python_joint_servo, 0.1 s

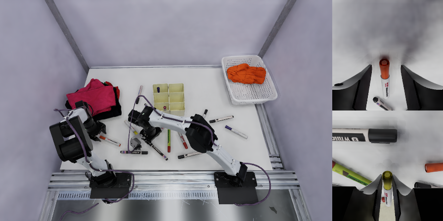R joints 62 138 119 -72 0 -75, 238 86 36, -2 0 -100, 68 73 -1, 14. L joints 24 95 51 -42 -4 -41, 236 396 19, 4 9 -100, 92 -40 0, 47. Camera -160 16 970, 51 1 -86, 0 -100 -2
right.servo_j([1.088, 2.412, 2.076, -1.259, -0.001, -1.306])
right.gripper.move(0.014)
left.servo_j([0.422, 1.665, 0.891, -0.735, -0.068, -0.724])
left.gripper.move(0.047)

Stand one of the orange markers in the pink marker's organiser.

right.servo_j([1.002, 1.879, 1.584, -0.905, -0.097, -1.074])
right.gripper.move(0.000)
left.gripper.move(0.048)
